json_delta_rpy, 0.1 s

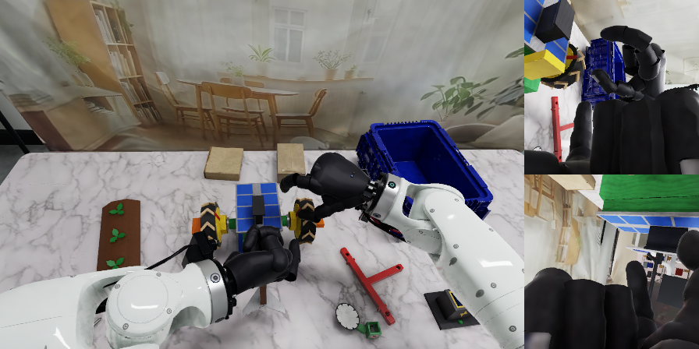R 476 -78 224, -9 69 -72, -71 -55 -44, 41, tips -23 -130 201, -11 -177 196, -30 -137 94, -13 -136 82, 2 -128 80. L 392 -13 229, 88 9 -47, 16 -98 12, 81, tips -67 113 192, -56 212 188, -29 139 86, -18 136 76, 1 130 70. Camera 86 -10 715, 68 0 -73, -1 -100 0

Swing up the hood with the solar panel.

{"right": {"position": {"x": -1.7, "y": 4.1, "z": 1.0}, "rotation": {"roll": -2.7, "pitch": -2.2, "yaw": 1.8}, "grip": 0.43}, "left": {"position": {"x": -0.9, "y": 0.2, "z": -0.2}, "rotation": {"roll": 2.8, "pitch": -0.9, "yaw": -2.1}, "grip": 0.89}}
